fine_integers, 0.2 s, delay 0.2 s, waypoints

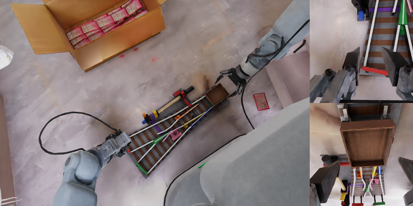R 244 -226 113, -2 51 -86, -100 -6 0, 83. L 290 243 150, 14 -50 -86, -99 -9 -11, 30. Camera 151 199 1089, 21 -14 -97, -55 -84 0
24412,-22553,11307,-19796,18697,5357,8261,29020,24326,15025,20334,-19041,6646,3009

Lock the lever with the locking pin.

24390,-22584,11271,-19818,18674,5359,8350,26702,29694,13522,21643,-17755,6766,3000
